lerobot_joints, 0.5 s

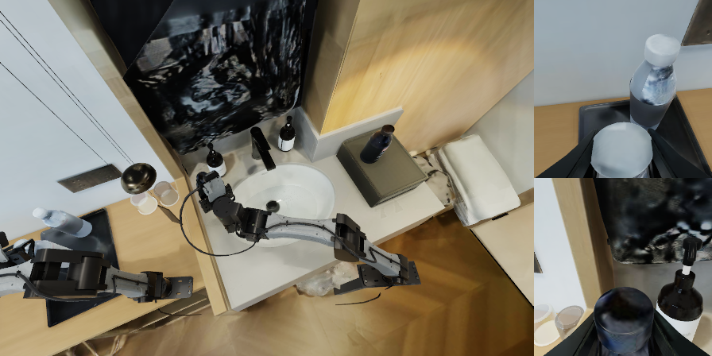R joints 75 141 127 7 42 7, 284 221 159, 84 54 -9, 54 -84 -4, 35. L joints 93 96 80 -57 58 70, 122 756 114, 83 21 -51, 24 -97 0, 36. Camera -102 46 889, 46 -3 -89, -6 -100 0
{"right_j1.pos": 75.0, "right_j2.pos": 140.8, "right_j3.pos": 126.8, "right_j4.pos": 7.4, "right_j5.pos": 42.2, "right_j6.pos": 6.7, "right_grip.pos": 36, "left_j1.pos": 93.4, "left_j2.pos": 95.8, "left_j3.pos": 80.4, "left_j4.pos": -57.2, "left_j5.pos": 57.7, "left_j6.pos": 69.6, "left_grip.pos": 36}

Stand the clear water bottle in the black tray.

{"right_j1.pos": 74.9, "right_j2.pos": 140.8, "right_j3.pos": 126.7, "right_j4.pos": 6.1, "right_j5.pos": 42.2, "right_j6.pos": 6.6, "right_grip.pos": 61, "left_j1.pos": 93.4, "left_j2.pos": 96.1, "left_j3.pos": 79.8, "left_j4.pos": -57.1, "left_j5.pos": 58.5, "left_j6.pos": 69.3, "left_grip.pos": 61}
